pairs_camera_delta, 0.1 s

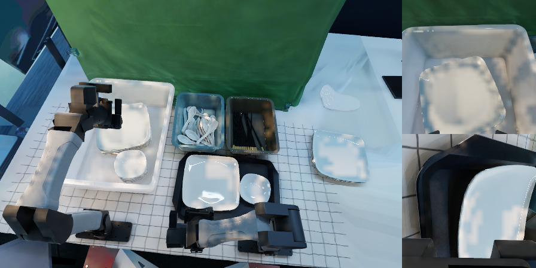R 38 295 886, 2 -18 98, 7 -98 -18, 20. L -330 -46 849, 4 -25 97, 99 10 -1, 73. Camera 966, 3 -51 -86

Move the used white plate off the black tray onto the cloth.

R: position x=+0 y=+8 z=+33 rotation rx=-1.9 ry=+0.4 rz=-0.9 grip=+1 | L: position x=+0 y=+0 z=+0 rotation rx=-0.1 ry=+0.0 rz=+0.0
